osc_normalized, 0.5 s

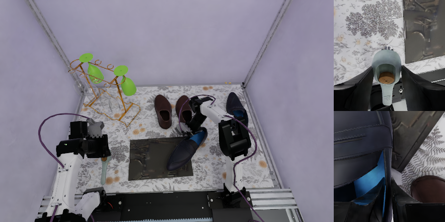R 325 -143 64, -30 42 -86, 83 56 -1, 8. L 199 285 157, 42 -22 -88, -7 -98 21, 43. Camera -123 -7 973, 56 -1 -83, -2 -100 0

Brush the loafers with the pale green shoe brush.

[0.004, 0.001, 0.093, 0.001, -0.013, 0.000, 1.00, 0.000, 0.000, 0.000, 0.000, 0.000, 0.000, 1.00]
